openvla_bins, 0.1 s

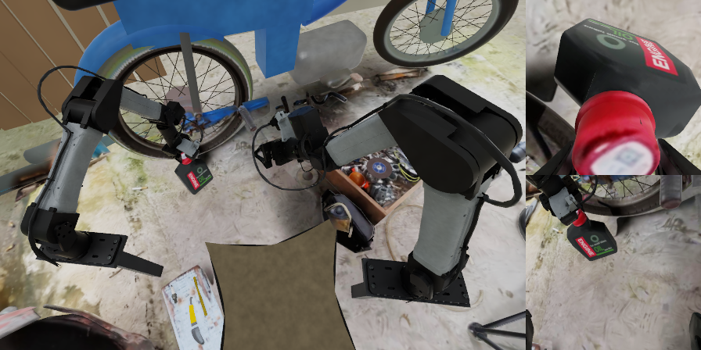R 22 -77 717, -60 -8 80, 77 -35 54, 96. L -335 -81 1009, 7 52 85, -40 80 -45, 49. Camera 1034, -6 -49 -87

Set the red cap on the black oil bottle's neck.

128 128 128 128 128 128 253 128 128 128 129 134 140 19
